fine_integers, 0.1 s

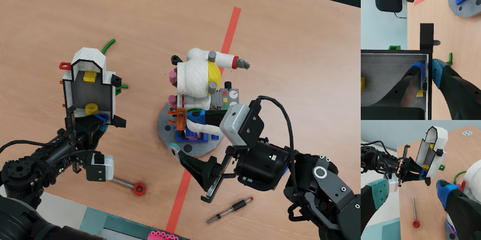R 222 3 342, 17 96 -22, 96 -21 -20, 54. L 247 175 182, 83 -34 -45, -48 -2 -88, 4. Camera 60 -38 912, 30 9 -95, 28 -96 0
22203,292,34189,-15981,-10842,-10709,5432,24702,17548,18192,-14764,17834,-12640,372

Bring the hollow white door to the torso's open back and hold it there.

22006,364,34215,-15890,-10834,-10630,5564,22963,14803,20435,-10519,20167,-12403,0
